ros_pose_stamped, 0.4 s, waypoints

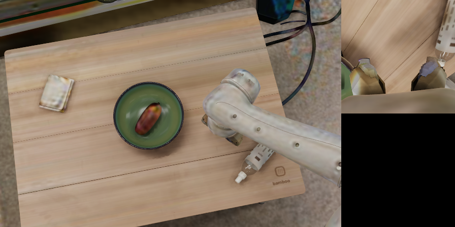R 475 -225 115, 0 0 -100, -79 -62 0, 90. Camera 243 -26 1250, 26 -7 -96, -24 -97 0
pose: {position: {x: 0.4749, y: -0.2252, z: 0.1149}, orientation: {x: -0.900, y: 0.437, z: 0.000, w: 0.000}}
gripper: {position: 0.0899}

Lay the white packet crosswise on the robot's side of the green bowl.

pose: {position: {x: 0.4089, y: -0.3460, z: 0.0769}, orientation: {x: -0.883, y: 0.470, z: -0.001, w: 0.000}}
gripper: {position: 0.0904}
